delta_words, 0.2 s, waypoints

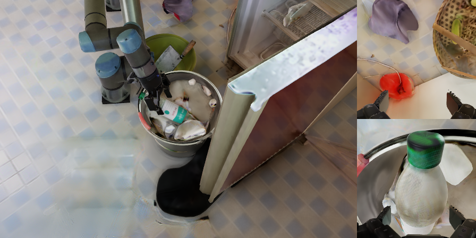R -46 1047 577, 38 87 -33, 34 20 92, 88. L 17 896 1521, 50 87 2, -8 2 100, 87. Camera 1339, 0 90 44, 100 0 0

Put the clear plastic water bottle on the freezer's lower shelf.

R right 4 down 9 near 4 close 40
